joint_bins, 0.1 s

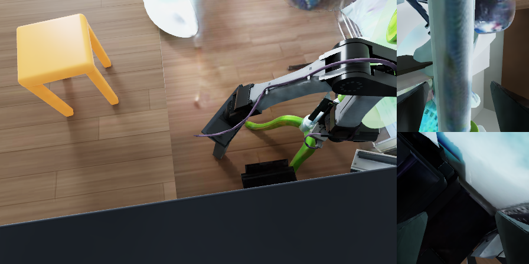R joints 19 59 76 -50 16 11, 279 -254 319, 85 1 -53, 1 -100 0, 87. L joints 27 129 52 7 -53 118, 262 616 -26, -17 81 -56, -98 -18 3, 78. Camera 91 -3 698, -21 27 -94, 79 61 0

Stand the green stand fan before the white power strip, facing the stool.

128 128 128 128 128 128 255 128 128 129 127 128 127 255
